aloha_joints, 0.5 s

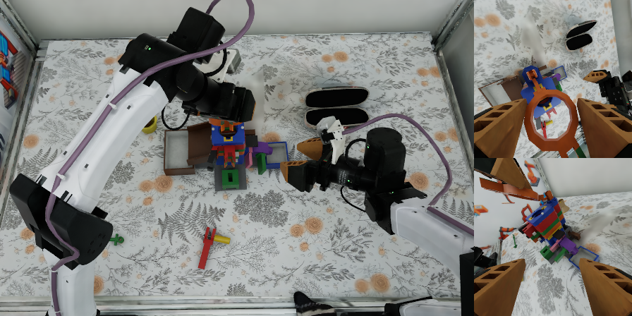R joints 10 84 32 24 -49 5, 328 -118 140, 44 84 -32, 72 -54 -44, 75. L joints -32 121 128 -74 13 -16, 394 17 219, 20 -41 -89, -35 -88 32, 68. Camera 5 -2 845, 42 0 -91, -1 -100 -1
[-0.565, 2.111, 2.234, -1.283, 0.227, -0.277, 0.73, 0.183, 1.475, 0.562, 0.425, -0.847, 0.094, 0.80]

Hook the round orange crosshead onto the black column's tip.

[-0.560, 2.109, 2.218, -1.258, 0.230, -0.276, 0.60, 0.183, 1.475, 0.562, 0.424, -0.847, 0.094, 0.80]
